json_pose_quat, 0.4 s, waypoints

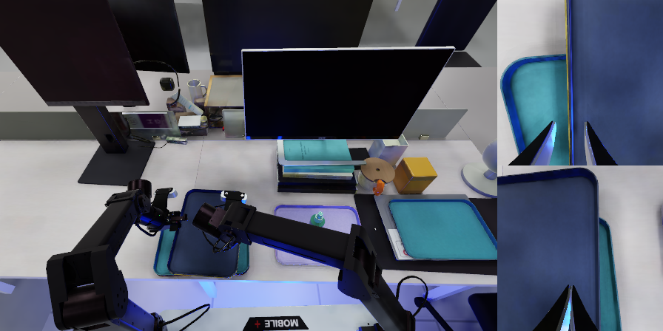R 285 116 111, 47 7 -88, -11 -98 -14, 0. L 319 302 67, 21 -28 -94, -10 -96 27, 28. Camera -46 55 826, 62 0 -78, -3 -100 -2
{"right": {"position": [0.285, 0.116, 0.111], "rotation": [0.056, -0.967, 0.068, -0.240], "gripper": 0.000}, "left": {"position": [0.319, 0.302, 0.067], "rotation": [0.140, 0.983, -0.034, 0.110], "gripper": 0.028}}

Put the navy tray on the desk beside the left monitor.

{"right": {"rotation": [0.058, -0.966, 0.069, -0.241]}, "left": {"position": [0.322, 0.301, 0.065], "rotation": [0.139, 0.983, -0.035, 0.116], "gripper": 0.023}}
